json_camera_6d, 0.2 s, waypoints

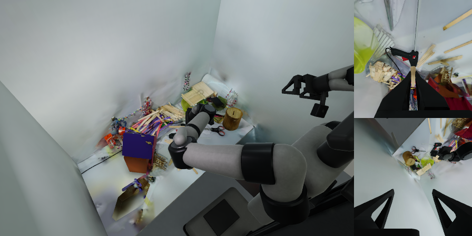R 444 -95 741, -35 16 92, -93 -14 -33, 89. L 56 43 1036, -31 54 78, -1 82 -57, 9. Camera 955, 1 -62 -78
{"right": {"position": [0.444, -0.095, 0.741], "rotation": [-0.079, 0.977, -0.199, -0.932, -0.143, -0.332], "gripper": 0.089}, "left": {"position": [0.056, 0.043, 1.036], "rotation": [0.950, 0.188, 0.248, -0.012, 0.819, -0.573], "gripper": 0.009}}

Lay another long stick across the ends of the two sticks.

{"right": {"position": [0.444, -0.095, 0.741], "rotation": [-0.079, 0.977, -0.199, -0.932, -0.143, -0.332], "gripper": 0.089}, "left": {"position": [0.076, 0.065, 1.032], "rotation": [0.941, 0.076, 0.329, 0.138, 0.803, -0.580], "gripper": 0.005}}
